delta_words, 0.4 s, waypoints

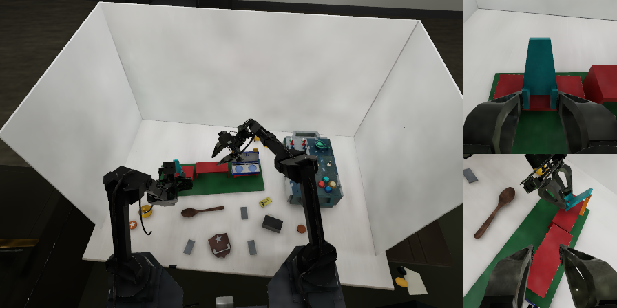R -58 908 605, -70 65 -30, -54 -20 81, 33. L -233 983 580, -4 55 83, 100 -1 6, 38. Camera 1059, 0 82 57, 100 -1 0

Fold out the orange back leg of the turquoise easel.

R right 0 tipaway 0 open 1 L right 1 down 11 near 4 cw 1 close 38
